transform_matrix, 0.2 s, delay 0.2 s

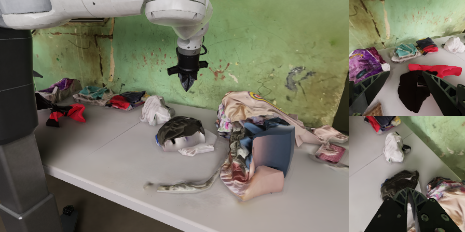R 438 -342 207, 33 19 -93, 73 -68 12, 0. L 355 411 199, 76 -28 -58, -35 -94 -2, 80. Camera -315 -665 442, 82 41 -39, 45 -89 0
right matrix: 0.604 0.727 0.325 0.438 0.713 -0.676 0.187 -0.342 0.356 0.118 -0.927 0.207; gripper: 0.000
left matrix: 0.539 -0.352 0.765 0.355 -0.217 -0.936 -0.277 0.411 0.813 -0.017 -0.581 0.199; gripper: 0.080

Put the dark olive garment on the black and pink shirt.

right matrix: 0.710 0.604 0.362 0.421 0.583 -0.793 0.179 -0.329 0.395 0.084 -0.915 0.198; gripper: 0.044
